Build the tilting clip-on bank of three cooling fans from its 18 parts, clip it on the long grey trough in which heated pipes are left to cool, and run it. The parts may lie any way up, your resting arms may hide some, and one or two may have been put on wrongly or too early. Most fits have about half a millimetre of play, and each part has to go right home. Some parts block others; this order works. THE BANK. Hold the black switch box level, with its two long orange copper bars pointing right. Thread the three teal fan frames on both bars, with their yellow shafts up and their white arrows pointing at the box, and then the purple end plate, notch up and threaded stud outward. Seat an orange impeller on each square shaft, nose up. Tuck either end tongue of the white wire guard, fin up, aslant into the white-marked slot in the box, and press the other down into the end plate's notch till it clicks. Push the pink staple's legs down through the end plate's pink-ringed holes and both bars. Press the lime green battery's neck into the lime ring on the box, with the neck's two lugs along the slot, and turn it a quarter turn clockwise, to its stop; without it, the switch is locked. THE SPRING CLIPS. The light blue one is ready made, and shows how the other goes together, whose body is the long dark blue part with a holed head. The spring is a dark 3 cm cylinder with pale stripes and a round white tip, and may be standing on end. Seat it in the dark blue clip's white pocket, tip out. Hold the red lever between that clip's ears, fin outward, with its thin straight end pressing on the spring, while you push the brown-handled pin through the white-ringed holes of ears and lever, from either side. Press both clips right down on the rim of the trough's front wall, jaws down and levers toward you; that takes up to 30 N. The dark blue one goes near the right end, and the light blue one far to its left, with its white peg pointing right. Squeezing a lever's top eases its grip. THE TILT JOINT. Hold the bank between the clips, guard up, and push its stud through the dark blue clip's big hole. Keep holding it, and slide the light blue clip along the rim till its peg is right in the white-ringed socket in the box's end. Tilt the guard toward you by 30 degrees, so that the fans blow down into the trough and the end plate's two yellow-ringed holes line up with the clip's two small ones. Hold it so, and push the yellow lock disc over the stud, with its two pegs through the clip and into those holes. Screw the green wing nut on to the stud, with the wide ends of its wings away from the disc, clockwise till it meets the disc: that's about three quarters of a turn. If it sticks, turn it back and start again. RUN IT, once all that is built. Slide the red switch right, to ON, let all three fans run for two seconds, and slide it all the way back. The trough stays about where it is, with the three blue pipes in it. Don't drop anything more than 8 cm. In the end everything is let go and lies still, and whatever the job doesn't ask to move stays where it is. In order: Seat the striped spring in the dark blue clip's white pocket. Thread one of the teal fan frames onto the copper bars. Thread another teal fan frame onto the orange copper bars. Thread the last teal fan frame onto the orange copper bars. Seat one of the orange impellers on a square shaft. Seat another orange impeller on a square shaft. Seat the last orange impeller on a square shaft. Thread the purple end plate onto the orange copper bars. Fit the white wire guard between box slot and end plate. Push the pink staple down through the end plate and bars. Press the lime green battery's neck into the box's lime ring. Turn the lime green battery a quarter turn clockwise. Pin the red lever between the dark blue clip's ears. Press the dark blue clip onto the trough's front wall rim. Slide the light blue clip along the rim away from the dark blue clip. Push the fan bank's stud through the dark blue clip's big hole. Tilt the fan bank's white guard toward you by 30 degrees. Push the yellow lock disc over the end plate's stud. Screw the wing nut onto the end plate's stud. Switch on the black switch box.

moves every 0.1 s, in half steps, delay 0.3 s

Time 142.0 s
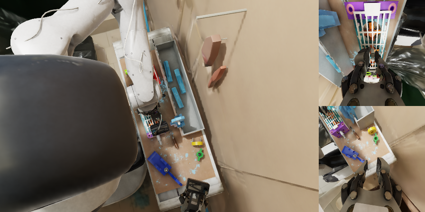C579 R534726220517576563597500475025e479646124 L492750291504600491406500466009e474652366

L498502506502500501491
L497502509
L496502511
L496500511
L495500509502502501491
L498504506506502502491
L499508502509500503491
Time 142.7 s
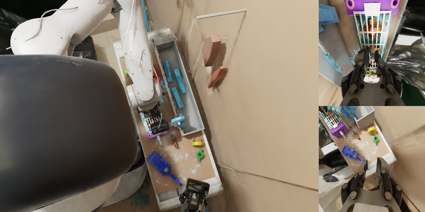C579 R534726220517576563597500475025e479646124 L492751293503600492406500466009e474652366

L501508498508500503491
L499508497508500503491
L500510500509500503491
L499508497506500502491
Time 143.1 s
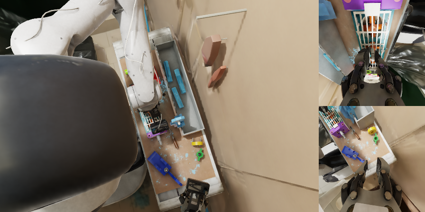C579 R534726220517576563597500475025e479646124 L491751294502600496406500466009e475652365

hold
hold
hold
hold
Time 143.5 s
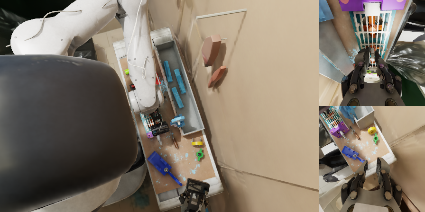C579 R534726220517576563597500475025e479646124 L492753293500600501406501466009e478653362

L500502500499500502514
L500502500499500502509
L500502500500500500507
hold
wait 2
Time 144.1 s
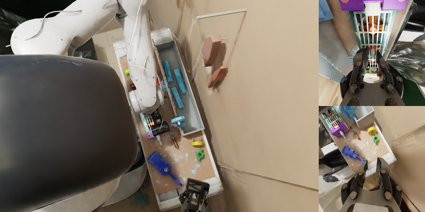C579 R534726220517576563597500475025e479646124 L492753294500600501406500466018e478653362

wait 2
L498474499
L498450499
L477442530499472502500
L451448561497444503500
L435468581497432508536
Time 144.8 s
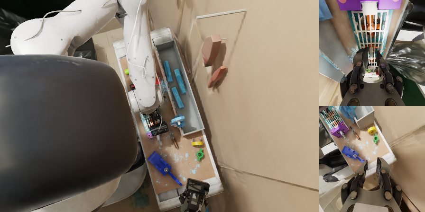C579 R534726220517576563597500475025e479646124 L490748293499600501406499466018e475651365

L434482585497428508536
L439492589497428509524
L443498590498426512506
L460504594502424511500
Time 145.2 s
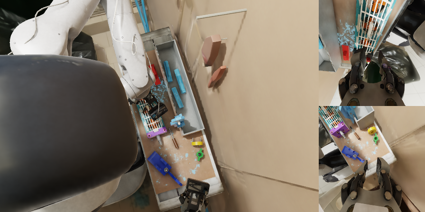C579 R534726220517576563597500475025e479646124 L481741306496600498426496433038e460647375

L471506596502426511500
L487510604504426512500e406480501
L496514609506424513500
L508522609505426515500
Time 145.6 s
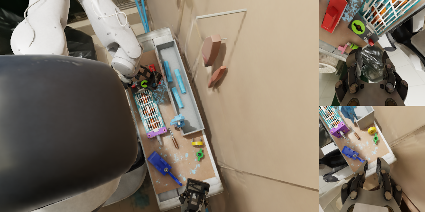C579 R534726220517576563597500475025e479646124 L470741323490599493471490405053e434642382

L516528612505428515500
L522534601508436513500
L519538590509444512500
L515540558506464508500
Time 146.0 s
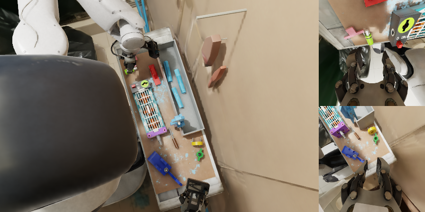C579 R534726220517576563597500475025e479646124 L471745346484598487531493405053e423639382

L509542539504480506500
L503526516501492503500
L498510506
hold
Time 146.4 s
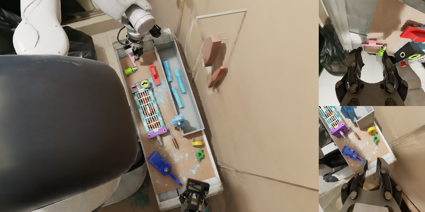C579 R534726220517576563597500475025e479646124 L474753359481597486557499418053e425640382

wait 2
L501514503
L503526503
L501526503
L499520502
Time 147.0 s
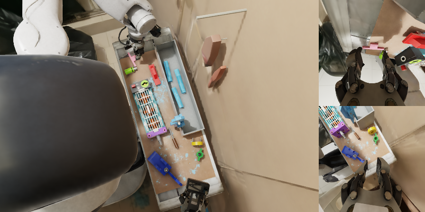C579 R534726220517576563597500475025e479646124 L474755360481597486558500418053e427642382

L500516500
L500514500
L500512500
L499512502
